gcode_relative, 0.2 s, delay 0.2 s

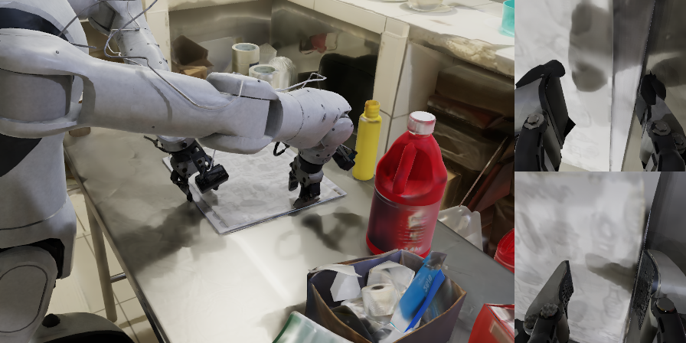R 538 -145 24, 2 31 -95, -4 -95 -31, 49. L 353 -3 22, 31 -1 -95, -95 4 -31, 51. Camera -80 -952 703, 45 73 -52, 85 -52 2

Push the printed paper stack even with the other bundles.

T1 G91 G1 X-0.1 Y-0.6 Z0.5 A0.0 B0.0 C0.0 S49.8
T2 G91 G1 X-0.4 Y-0.2 Z-0.1 A0.0 B0.2 C0.1 S50.3
